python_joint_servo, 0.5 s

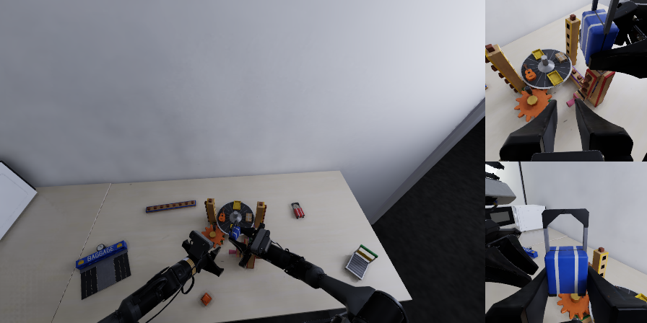R joints 35 86 -34 -34 -47 24, 278 6 260, 51 86 -7, 86 -51 1, 40. L joints -46 65 -39 18 18 -23, 245 80 231, 63 -49 -60, -61 -80 1, 22. Camera -40 7 971, 69 -4 -72, -3 -100 2
right.servo_j([0.612, 1.498, -0.595, -0.597, -0.823, 0.413])
right.gripper.move(0.040)
left.servo_j([-0.795, 1.128, -0.684, 0.311, 0.312, -0.409])
left.gripper.move(0.022)

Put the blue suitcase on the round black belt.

right.servo_j([0.634, 1.499, -0.595, -0.621, -0.905, 0.432])
right.gripper.move(0.027)
left.servo_j([-1.016, 1.107, -1.028, 0.483, 0.796, -0.653])
left.gripper.move(0.021)
